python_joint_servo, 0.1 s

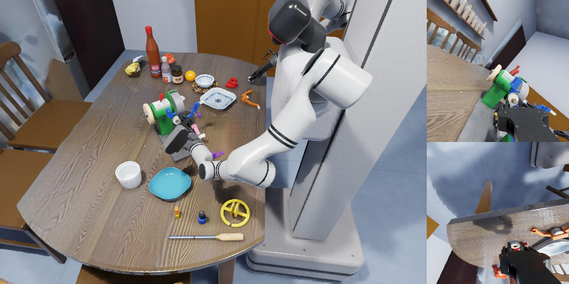R joints -46 80 -100 -78 -37 -27 264, 144 -519 48, 69 -9 -72, 18 98 5, 29. L joints -31 -106 149 51 157 -36 118, 415 -35 121, 54 -82 -17, -58 -51 64, 29. Camera 158 725 807, 11 -70 -71, -99 -15 -1
right.servo_j([-0.798, 1.404, -1.738, -1.355, -0.642, -0.474, 4.603])
right.gripper.move(0.029)
left.servo_j([-0.538, -1.858, 2.596, 0.896, 2.732, -0.631, 2.067])
left.gripper.move(0.029)

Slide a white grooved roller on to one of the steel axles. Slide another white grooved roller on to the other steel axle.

right.gripper.move(0.000)
left.servo_j([-0.538, -1.862, 2.595, 0.896, 2.731, -0.630, 2.069])
left.gripper.move(0.000)
